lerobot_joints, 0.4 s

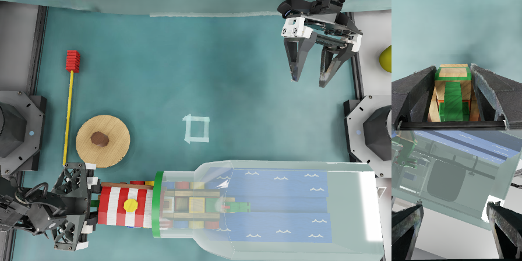R joints -52 7 29 44 102 15, 87 -223 180, -88 18 -44, -1 -93 -36, 60. L joints -36 -6 43 14 41 135, -160 197 84, -1 -25 -97, 100 -2 -1, 31. Camera -126 4 667, 21 -1 -98, 1 -100 1
{"right_j1.pos": -52.3, "right_j2.pos": 6.7, "right_j3.pos": 29.0, "right_j4.pos": 43.6, "right_j5.pos": 101.7, "right_j6.pos": 15.2, "right_grip.pos": 93, "left_j1.pos": -36.3, "left_j2.pos": -6.1, "left_j3.pos": 43.3, "left_j4.pos": 13.6, "left_j5.pos": 40.9, "left_j6.pos": 135.2, "left_grip.pos": 47}

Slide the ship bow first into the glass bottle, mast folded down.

{"right_j1.pos": -52.3, "right_j2.pos": 6.7, "right_j3.pos": 29.0, "right_j4.pos": 43.6, "right_j5.pos": 101.7, "right_j6.pos": 15.2, "right_grip.pos": 93, "left_j1.pos": -34.6, "left_j2.pos": -3.9, "left_j3.pos": 40.3, "left_j4.pos": 13.5, "left_j5.pos": 40.4, "left_j6.pos": 137.4, "left_grip.pos": 39}
